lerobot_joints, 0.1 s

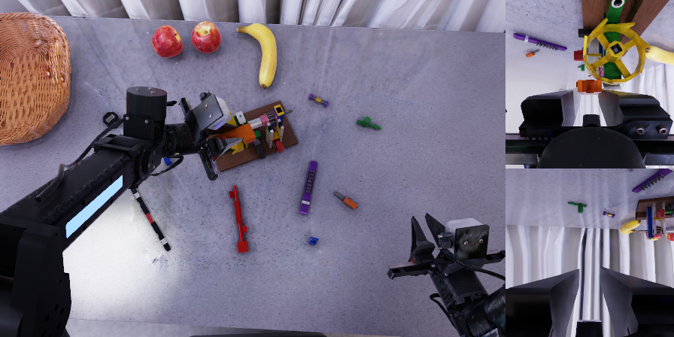R joints -27 34 12 -6 -28 -15, 258 -288 190, 91 9 -41, -10 99 1, 21. L joints -13 120 72 1 47 37, 449 25 144, 30 -81 -51, 94 35 -1, 24. Camera 156 -5 766, 34 -1 -94, -3 -100 0
{"right_j1.pos": -26.5, "right_j2.pos": 33.6, "right_j3.pos": 11.8, "right_j4.pos": -5.6, "right_j5.pos": -28.3, "right_j6.pos": -15.2, "right_grip.pos": 25, "left_j1.pos": -12.7, "left_j2.pos": 119.6, "left_j3.pos": 72.2, "left_j4.pos": 0.8, "left_j5.pos": 47.2, "left_j6.pos": 37.0, "left_grip.pos": 28}

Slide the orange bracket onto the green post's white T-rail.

{"right_j1.pos": -26.5, "right_j2.pos": 33.6, "right_j3.pos": 11.8, "right_j4.pos": -5.6, "right_j5.pos": -28.3, "right_j6.pos": -15.2, "right_grip.pos": 24, "left_j1.pos": -12.6, "left_j2.pos": 119.7, "left_j3.pos": 72.1, "left_j4.pos": 1.6, "left_j5.pos": 48.0, "left_j6.pos": 37.2, "left_grip.pos": 12}
